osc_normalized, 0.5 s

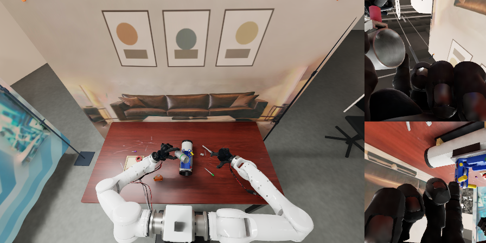R 411 -245 247, -14 39 -91, -94 -34 0, 72, tips -76 -109 163, -51 -198 171, -30 -151 102, -14 -149 95, -2 -130 70. L 429 36 327, -13 -98 -16, 61 -20 77, 42, tips -33 126 204, -16 173 194, -1 133 118, 2 131 100, 14 126 83. Camera -71 -30 1282, 63 4 -77, 4 -100 -2

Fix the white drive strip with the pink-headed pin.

[0.004, 0.000, -0.003, -0.002, -0.001, 0.004, -0.55, 0.000, 0.000, 0.000, 0.000, 0.000, 0.000, 0.000, 0.000, 0.000, 0.000, 0.000, 0.000, 0.000, 0.000, 0.000, -0.001, -0.002, 0.001, 0.000, 0.000, 0.000, 0.39, 0.000, 0.000, 0.000, 0.000, 0.000, 0.000, 0.000, 0.000, 0.000, 0.000, 0.000, 0.000, 0.000, 0.000, 0.000]
